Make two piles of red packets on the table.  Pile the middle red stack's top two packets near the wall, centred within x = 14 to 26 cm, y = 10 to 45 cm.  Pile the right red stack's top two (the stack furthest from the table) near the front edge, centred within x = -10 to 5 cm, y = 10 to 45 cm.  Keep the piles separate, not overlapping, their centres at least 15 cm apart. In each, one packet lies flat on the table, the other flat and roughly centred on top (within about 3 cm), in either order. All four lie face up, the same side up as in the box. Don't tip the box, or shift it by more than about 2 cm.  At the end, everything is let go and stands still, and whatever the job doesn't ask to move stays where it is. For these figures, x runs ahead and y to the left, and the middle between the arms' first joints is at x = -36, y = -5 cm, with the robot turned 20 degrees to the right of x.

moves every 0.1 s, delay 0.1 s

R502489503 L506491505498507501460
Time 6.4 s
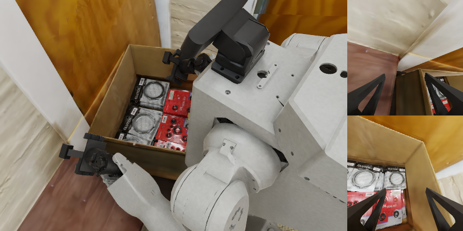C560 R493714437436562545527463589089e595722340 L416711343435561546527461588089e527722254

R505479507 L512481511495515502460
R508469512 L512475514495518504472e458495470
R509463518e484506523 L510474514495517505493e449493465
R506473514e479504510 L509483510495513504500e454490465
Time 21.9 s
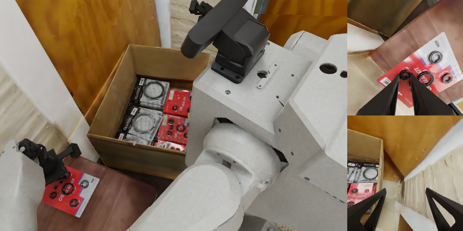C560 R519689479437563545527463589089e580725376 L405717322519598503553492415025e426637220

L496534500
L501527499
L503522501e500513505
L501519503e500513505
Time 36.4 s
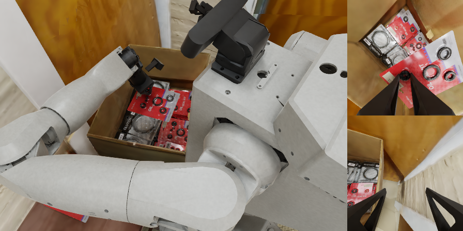C560 R519689479437563545527463589089e580725376 L471708403524597510560493421024e411634303

L469479474498500504490e493489467
L475490471497500503490
L486496477497500501490
L483495481e498502474
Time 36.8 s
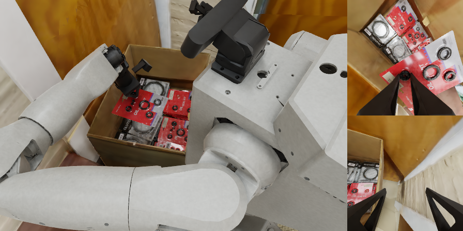C560 R519689479437563545527463589089e580725376 L460701393520598506560492420024e408627291

L478493479e498508466
L475497471
L482504474
L482502477
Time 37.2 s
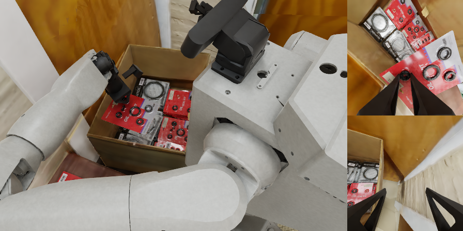C560 R519689479437563545527463589089e580725376 L452699384519598507560494420024e407627280

L481499476e503513467
L478497471e505517460
L481501477
L483508472
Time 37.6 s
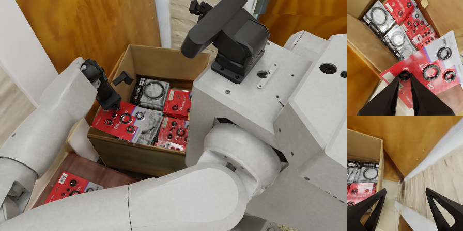C560 R519689479437563545527463589089e580725376 L444697376518598508559496420024e408630269

L482503473
L477499471e509512464
L479496479e508515471
L480501477e509513471
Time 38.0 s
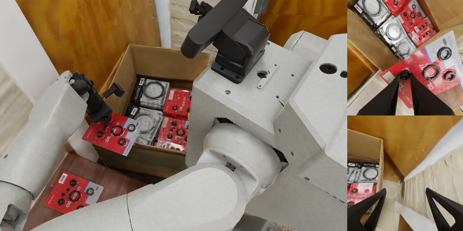C560 R519689479437563545527463589089e580725376 L437698367519598507559495420024e410632257

L483508468
L479505467
L481500478
L480497479e509505477
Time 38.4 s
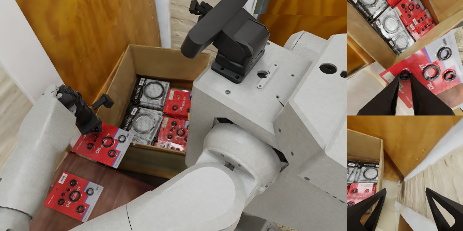C560 R519689479437563545527463589089e580725376 L430701356520598506559492420024e413635246

L479498476e511506475
L478502470
L485507472
L482503476
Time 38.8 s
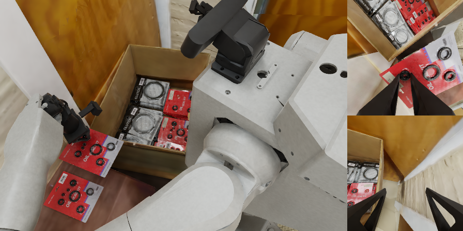C560 R519689479437563545527463589089e580725376 L422699348520598507559494420024e417635237

L480500476
L476499471
L480500476
L480505477
